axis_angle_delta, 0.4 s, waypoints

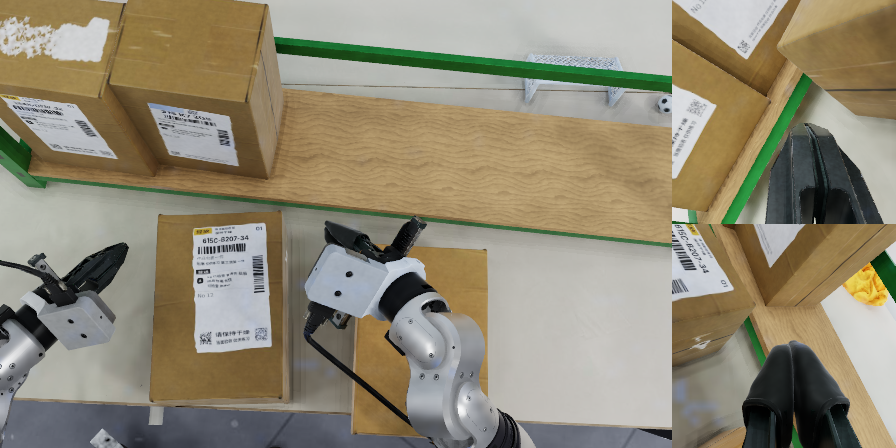R 333 -4 144, 61 68 -41, 76 -37 53, 0. L 296 223 77, 84 -48 -26, -50 -49 -71, 0. Camera 136 -35 827, 29 4 -96, 14 -99 0

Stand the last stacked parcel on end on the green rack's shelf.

right position: -2.2 1.7 -4.9; rotation: 0.19 0.59 -0.79 20.2
left position: -0.9 -0.1 -2.4; rotation: 0.02 0.84 -0.54 4.5
